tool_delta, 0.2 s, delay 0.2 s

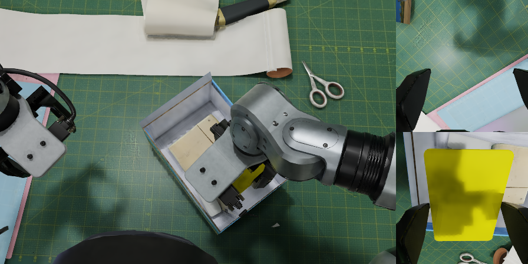R 61 558 117, -4 99 -10, -64 5 76, 66. L -215 543 133, 19 97 -18, -67 -1 -74, 81. Camera 695, 0 96 28, 100 0 0

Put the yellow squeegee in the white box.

R506513496497498496490 L500500500500500500501
